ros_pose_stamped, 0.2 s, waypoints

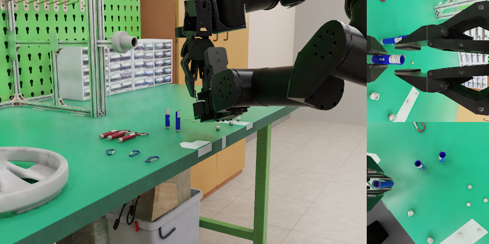R 411 68 119, 0 -1 -100, -63 -78 1, 25. L 406 72 62, 73 -59 -35, -63 -78 0, 13. Camera -173 1087 297, 51 -83 -22, -85 -53 0
right_pose: {position: {x: 0.4114, y: 0.0677, z: 0.1191}, orientation: {x: 0.942, y: -0.335, z: 0.000, w: 0.003}}
right_gripper: {position: 0.0246}
left_pose: {position: {x: 0.4058, y: 0.0717, z: 0.0616}, orientation: {x: 0.773, y: -0.275, z: 0.540, w: 0.190}}
left_gripper: {position: 0.0126}

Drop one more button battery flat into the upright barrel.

right_pose: {position: {x: 0.4085, y: 0.0517, z: 0.1258}, orientation: {x: 0.960, y: -0.282, z: 0.000, w: 0.003}}
right_gripper: {position: 0.0255}
left_pose: {position: {x: 0.4060, y: 0.0718, z: 0.0613}, orientation: {x: 0.773, y: -0.275, z: 0.540, w: 0.190}}
left_gripper: {position: 0.0000}
